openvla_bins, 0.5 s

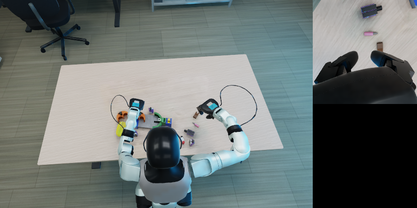R 273 64 1016, 2 48 88, -75 -57 33, 23, tips -11 67 126, -10 97 123, -47 42 56. L -105 46 1113, 2 46 89, 38 -82 42, 27, tips 11 63 126, 11 97 130, 46 40 54. Camera 1105, -2 -47 -88

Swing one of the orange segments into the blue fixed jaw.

128 128 128 128 128 128 70 128 128 128 128 128 128 128 128 128 127 133 138 127 128 127 92 128 128 128 128 128 128 128 128 128
